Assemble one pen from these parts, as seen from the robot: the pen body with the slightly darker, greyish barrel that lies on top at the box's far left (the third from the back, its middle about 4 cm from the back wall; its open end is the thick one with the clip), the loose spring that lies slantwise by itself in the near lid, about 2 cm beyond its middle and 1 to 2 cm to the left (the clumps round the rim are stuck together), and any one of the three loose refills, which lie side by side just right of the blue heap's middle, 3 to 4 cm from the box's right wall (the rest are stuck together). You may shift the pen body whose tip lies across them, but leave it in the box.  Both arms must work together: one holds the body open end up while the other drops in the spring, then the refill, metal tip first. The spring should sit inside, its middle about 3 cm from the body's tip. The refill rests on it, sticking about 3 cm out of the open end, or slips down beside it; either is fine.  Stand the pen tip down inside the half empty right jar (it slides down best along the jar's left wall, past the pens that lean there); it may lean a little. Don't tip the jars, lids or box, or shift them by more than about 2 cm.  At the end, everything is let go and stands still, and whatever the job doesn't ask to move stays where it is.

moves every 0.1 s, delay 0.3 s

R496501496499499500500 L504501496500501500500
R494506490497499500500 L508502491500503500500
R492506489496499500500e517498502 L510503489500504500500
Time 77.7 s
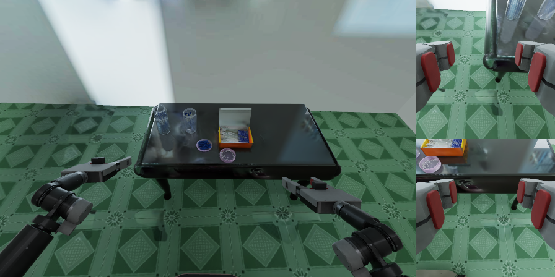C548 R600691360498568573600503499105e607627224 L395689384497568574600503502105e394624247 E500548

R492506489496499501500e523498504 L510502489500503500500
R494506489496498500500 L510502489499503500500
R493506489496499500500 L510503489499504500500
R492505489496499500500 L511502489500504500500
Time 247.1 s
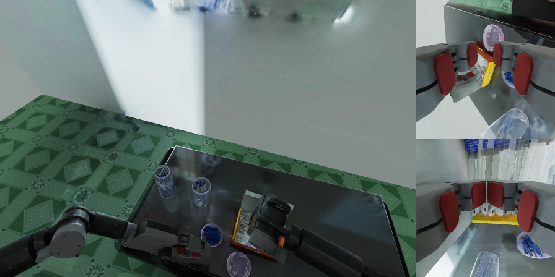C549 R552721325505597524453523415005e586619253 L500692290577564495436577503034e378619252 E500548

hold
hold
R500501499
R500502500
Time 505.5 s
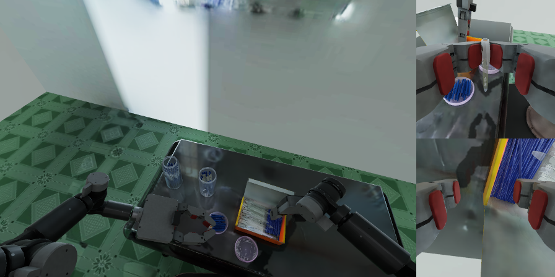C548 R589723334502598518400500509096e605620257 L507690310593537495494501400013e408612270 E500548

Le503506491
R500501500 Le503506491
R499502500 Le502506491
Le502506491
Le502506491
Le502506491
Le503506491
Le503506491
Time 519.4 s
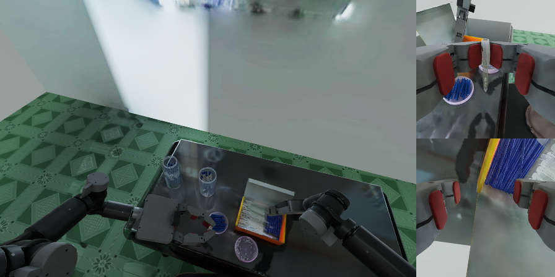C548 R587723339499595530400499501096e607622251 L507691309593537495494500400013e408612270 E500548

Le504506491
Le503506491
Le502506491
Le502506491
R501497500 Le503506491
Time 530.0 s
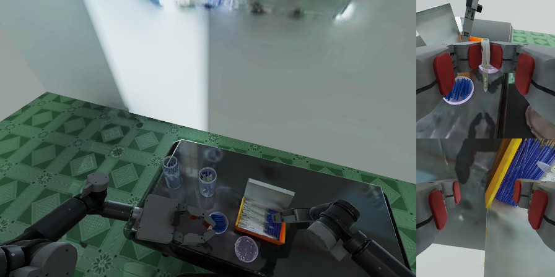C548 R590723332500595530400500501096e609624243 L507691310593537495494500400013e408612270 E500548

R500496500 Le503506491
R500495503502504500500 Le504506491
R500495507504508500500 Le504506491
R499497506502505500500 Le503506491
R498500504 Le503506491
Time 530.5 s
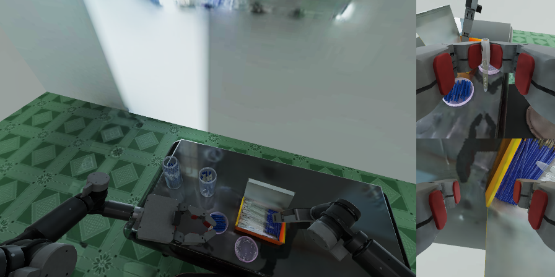C548 R591722332501595531400500503096e609624243 L507690310593537495494500400013e408612271 E500548

R499500504 Le504506491
R500500503 Le504506491
R500500503 Le504506491
R499500503 Le503506491
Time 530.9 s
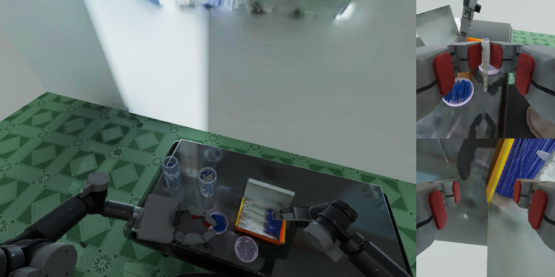C548 R591721334502594533400500508096e607624243 L507690310593537495494501400013e408612271 E500548

R499500503 Le503506491
R500501503 Le503506491
R500501503 Le503506491
R500500502 Le504506491
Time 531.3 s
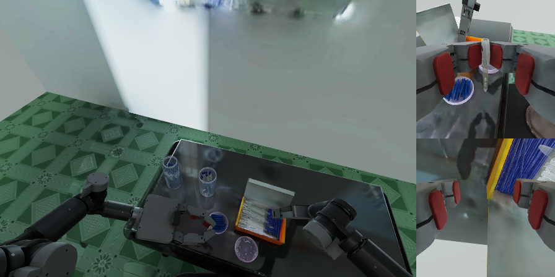C548 R591721335503594533400500507096e607624244 L507690310593537495494500400013e408612270 E500548

R499500502 Le504506491
R499500503 Le503506491
R500500503 Le503506491
R500500502 Le503506491
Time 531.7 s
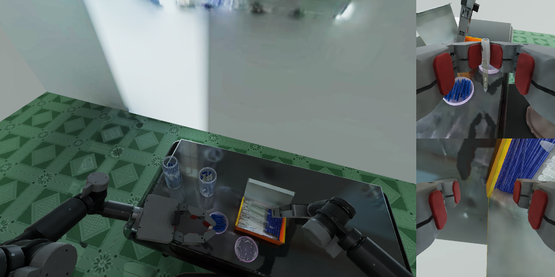C548 R591721336503594533400500507096e607624245 L507691310593537495494500400013e408612270 E500548

R500501501 Le504506491
R500502501 Le504506491
Le504506491
Le503506491
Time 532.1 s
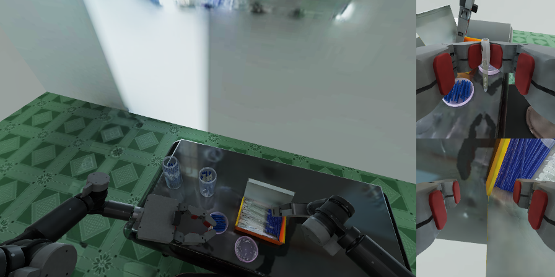C548 R591721337503594533400500508096e607624246 L508690309593537495494501400013e408612271 E500548

Le503506491
Le503506491
Le504506491
Le504506491
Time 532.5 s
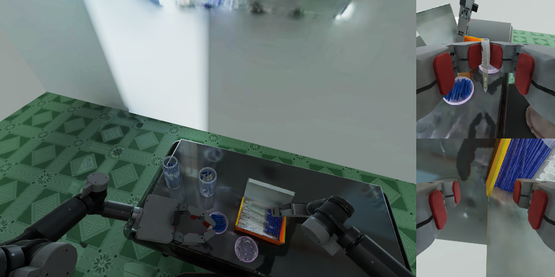C548 R591722337503594533400500507096e607624246 L507690309593537495494501400013e408612270 E500548

Le503506491
Le503506491
Le504506491
Le504506491
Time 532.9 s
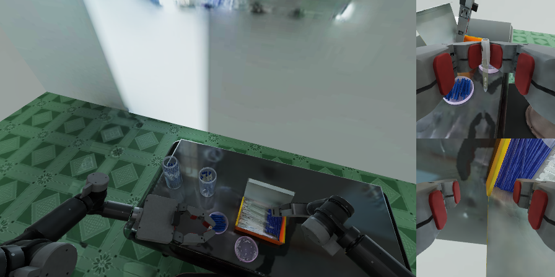C548 R591722337503594533400500507096e607624246 L507690310593537495494500400013e408612270 E500548

Le505506491
Le503506491
Le504506491
Le503506491
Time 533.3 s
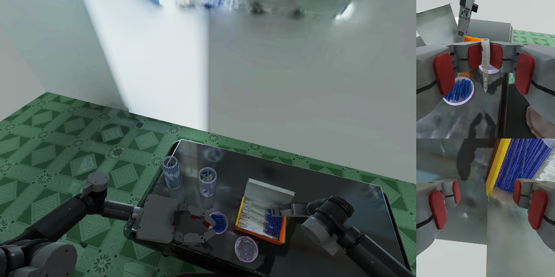C548 R591722337503594533400500507096e607624246 L507690310593537495494501400013e408612270 E500548

Le504506491
Le504506491
Le505506491
Le503506491
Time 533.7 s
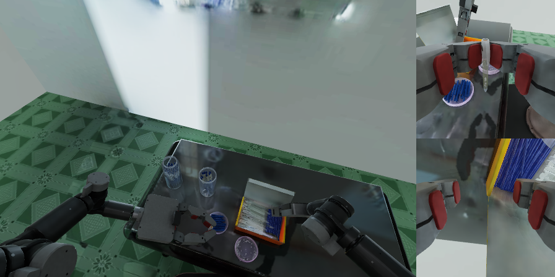C548 R591722337503594533400500507096e607624246 L507690309593537495494501400013e408612271 E500548

Le504506491
Le503506491
Le504506491
Le503506491
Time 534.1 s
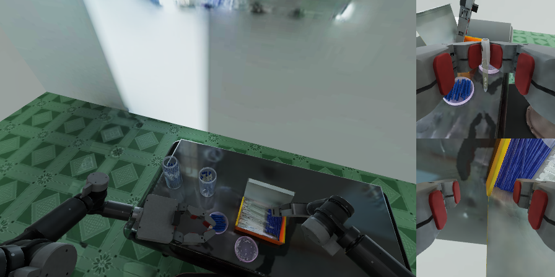C548 R591722337503594533400500507096e607624246 L507690310593537495494501400013e408612270 E500548

Le504506491
Le503506491
Le503506491
Le503506491
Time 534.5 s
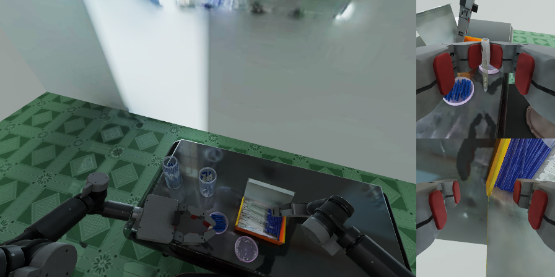C548 R591722337503594533400500507096e607624246 L507690310593537495494500400013e408612270 E500548

Le504506491
Le504506491
Le503506491
Le503506491
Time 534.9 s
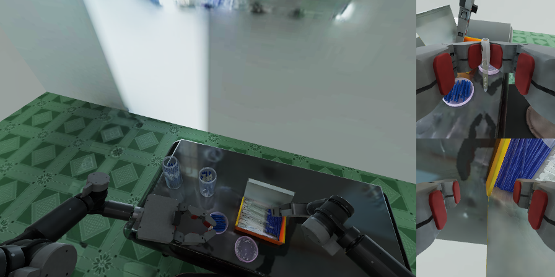C548 R591722337503594533400500507096e607624246 L507690310593537495494500400013e408612271 E500548

Le503506491
Le504506491
Le504506491
Le504506491
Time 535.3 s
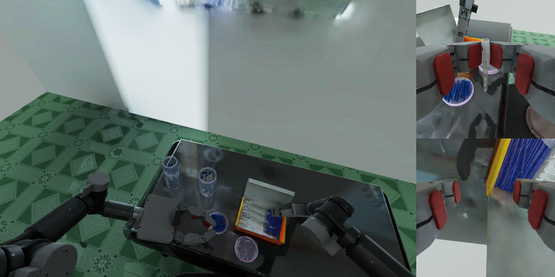C548 R591722337503594533400500507096e607624246 L507690310593537495494501400013e408612270 E500548

Le503506491
Le503506491
Le503506491
Le504506491
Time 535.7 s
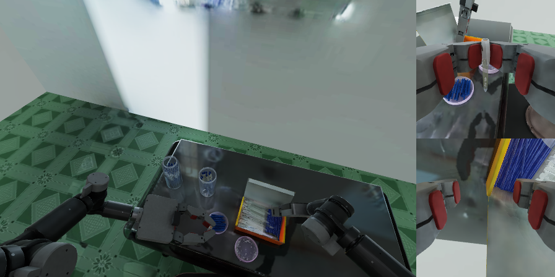C548 R591722337503594533400500507096e607624246 L507690310593537495494500400013e408612270 E500548

Le504506491
Le504506491
Le503506491
Le503506491
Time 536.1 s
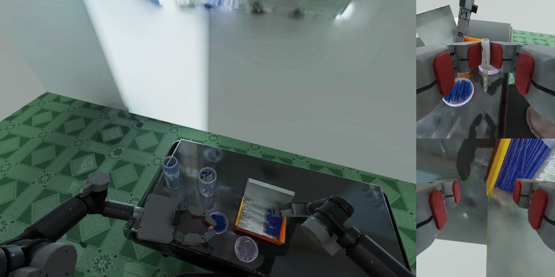C548 R591722337503594533400500507096e607624246 L507690310593537495494501400013e408612271 E500548

Le503506491
Le504506491
Le504506491
Le504506491
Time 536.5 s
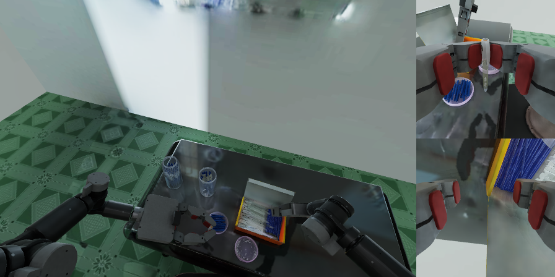C548 R591722337503594533400500507096e607624246 L508690310593537495494501400013e408612270 E500548

Le503506491
Le503506491
Le503506491
Le504506491
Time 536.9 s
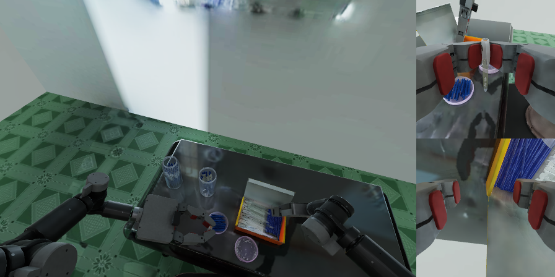C548 R591722337503594533400500507096e607624246 L507690310593537495494500400013e408612270 E500548

Le504506491
Le503506491
Le503506491
Le504506491
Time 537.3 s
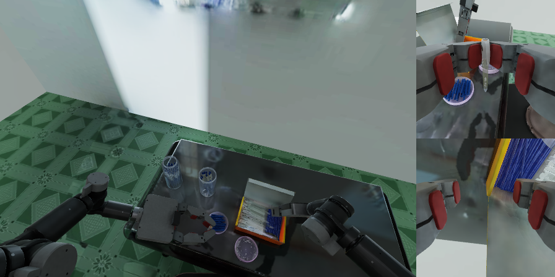C548 R591722337503594533400500507096e607624246 L507690310593537495494500400013e408612270 E500548

Le504506491
R499501499 Le503506490
R499501498 Le502507491
R499501497 Le502506491
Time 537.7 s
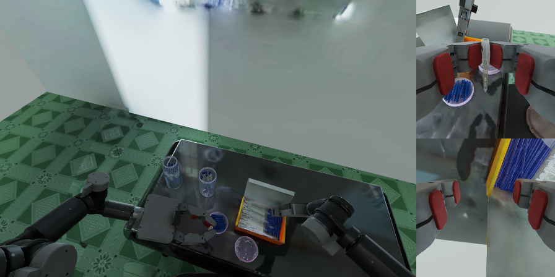C548 R591722337503594533400500507096e607624246 L507690310593537495494501400013e408612271 E500548

R500501497 Le502506491
R500501498 Le502506491
R499501498 Le502506491
R499501498 Le502506491
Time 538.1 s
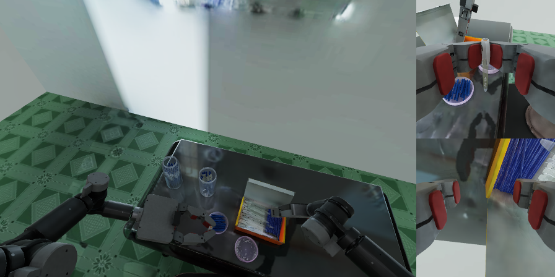C548 R590722336502594533400500508096e606624245 L507690309593537495494501400013e408612270 E500548

R500501498 Le502506491
R500501498 Le502506491
Le502506491
Le502506491
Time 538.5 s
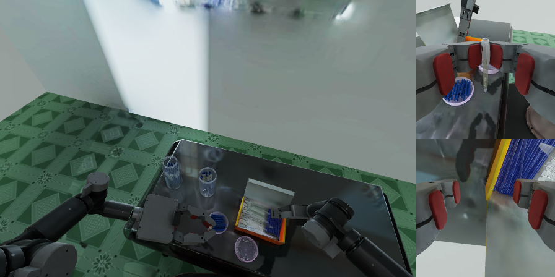C548 R590722335502594533400500508096e606624244 L507690310593537495494501400013e408612270 E500548

Le502506491
Le502506491
Le502506491
Le502506491
R500501500 Le503506491
R501502500 Le503506491
R501502499 Le502506491
Le502506491
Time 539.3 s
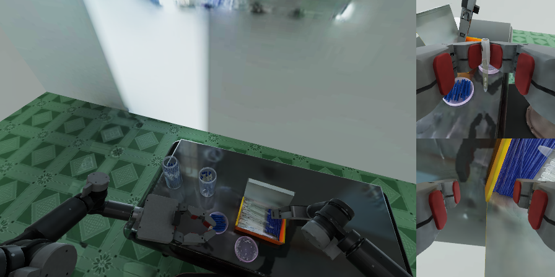C548 R590722335502594533400500508096e606624244 L507690310593537495494501400013e408612270 E500548

Le502506491
Le502506491
Le502506491
Le502506491
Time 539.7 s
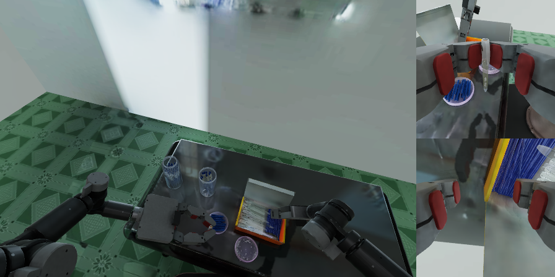C548 R589723335502594533400499508096e606624244 L507690310593537495494501400013e408612270 E500548

Le502506491
Le503506491
Le503506491
Le502506491
Le502506491
Le502506491
Le502506491
Le502506491
Le503506491
R500501500 Le503506491
R500502500 Le502506491
Le502506491
Le502506491
Le502506491
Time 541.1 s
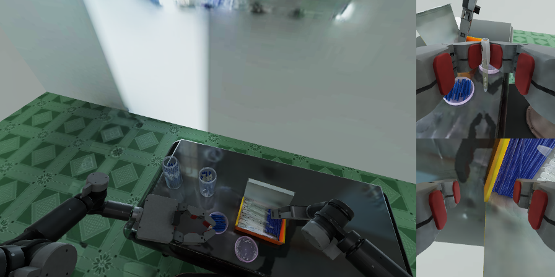C548 R589723335502594533400499508096e606624244 L507690310593537495494501400013e408612270 E500548

Le503506491
Le503506491
Le502506491
Le502506491
R500500499 Le503506491
Le503506491
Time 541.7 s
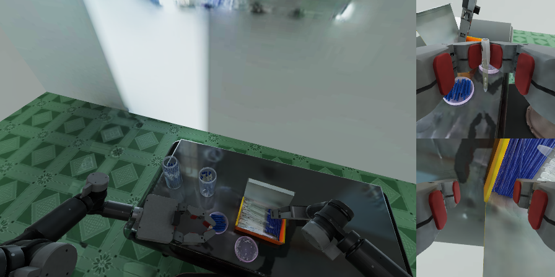C548 R589723335502594533400499508096e606624244 L507690310593537495494500400013e408612270 E500548

R500500498 Le502506491
R500500498 Le502506491
R501500498 Le502506491
R500500498 Le503506491
Le503506491
Le504506491
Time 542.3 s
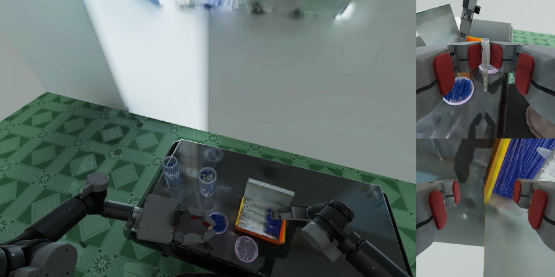C548 R590723334502594533400499508096e606624243 L507690309593537495494500400013e408612270 E500548

Le503506491
Le502506491
Le502506491
Le503506491
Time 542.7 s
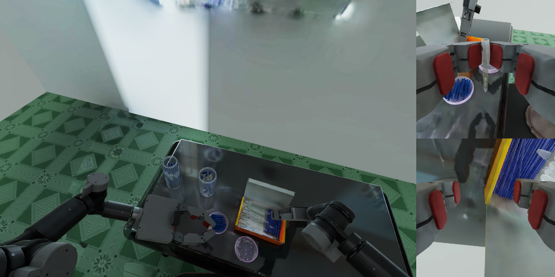C548 R590723334502594533400499508096e607624243 L507691310593538495494500400013e408612270 E500548

R500501499 Le503506491
R500501498 Le504506491
Le503506491
Le503506491
Le503506491
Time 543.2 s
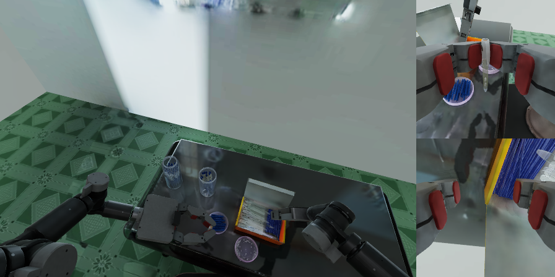C548 R590723334502594533400499508096e607624242 L507691310593538495494500400013e408612270 E500548

Le504506491
Le504506491
Le504506491
Le503506491
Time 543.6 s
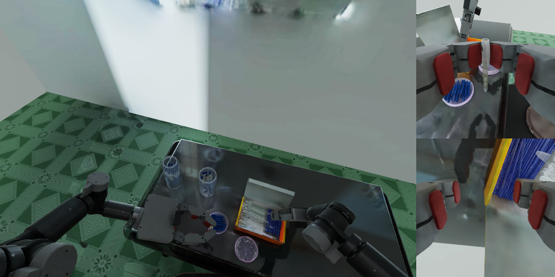C548 R590723334502594533400499508096e607625242 L507690309593537495494501400013e408612270 E500548

Le503506491
Le503506491
Le504506491
Le504506491
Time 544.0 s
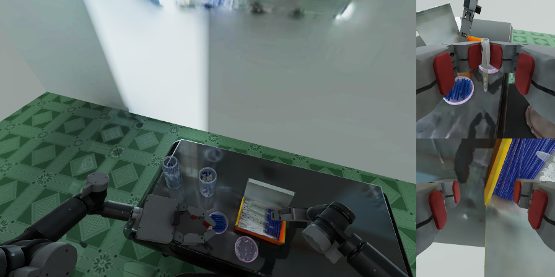C548 R590723334502594533400499508096e607625242 L507690309593537495494501400013e408612270 E500548

Le504506491
R500500499 Le504506491
R500500498 Le503506491
Le504506491
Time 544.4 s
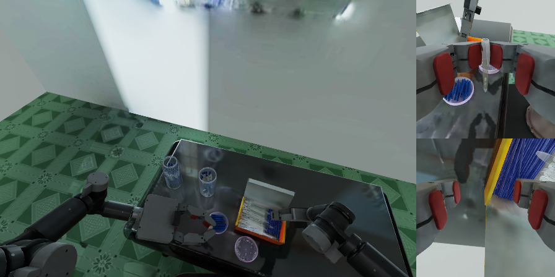C548 R590723334502594533400499508096e607625242 L507690310593537495494500400013e408612270 E500548

Le503506491
Le504506491
Le503506491
Le504506491
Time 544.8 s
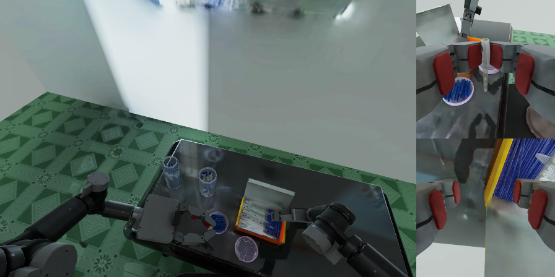C548 R590723333502594533400499508096e607625242 L507690310593537495494500400013e408612270 E500548

Le503506491
Le504506491
Le503506491
Le503506491
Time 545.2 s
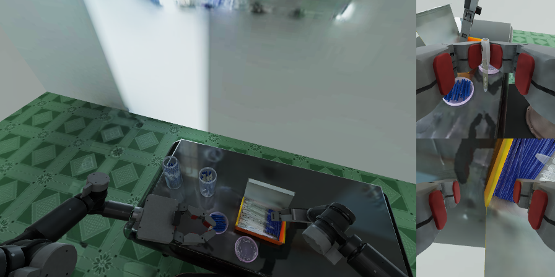C548 R590723333502594533400499508096e607625242 L507690310593537495494500400013e408612270 E500548

Le503506491
Le504506491
Le505506491
Le503506491
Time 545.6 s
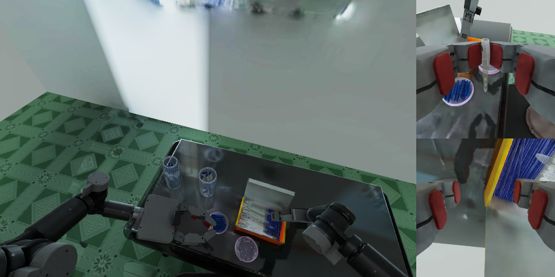C548 R590723333502594533400499508096e607625242 L507690309593537495494501400013e408612270 E500548

Le504506491
Le503506491
Le504506491
Le503506491
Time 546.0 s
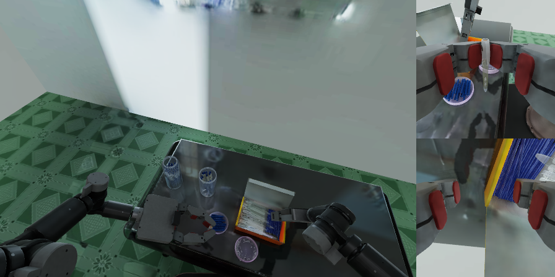C548 R590723333502594533400499508096e607625242 L507690310593537495494501400013e408612270 E500548

Le504506491
Le503506491
Le504506491
Le503506491
